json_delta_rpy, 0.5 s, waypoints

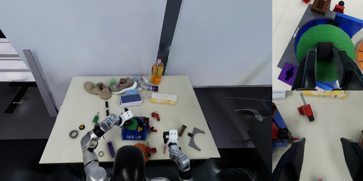R 317 -226 128, 89 9 -45, 10 -100 0, 49. L 358 23 153, 35 -61 -71, -89 -45 -4, 22. Camera -84 -17 987, 66 2 -75, 7 -100 3

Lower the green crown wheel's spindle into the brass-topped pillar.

{"right": {"position": {"x": 0.0, "y": 0.1, "z": -0.1}, "rotation": {"roll": 0.0, "pitch": 0.1, "yaw": 0.0}, "grip": 0.58}, "left": {"position": {"x": 9.0, "y": -17.4, "z": -14.1}, "rotation": {"roll": -1.6, "pitch": 2.1, "yaw": -0.2}, "grip": 0.00}}
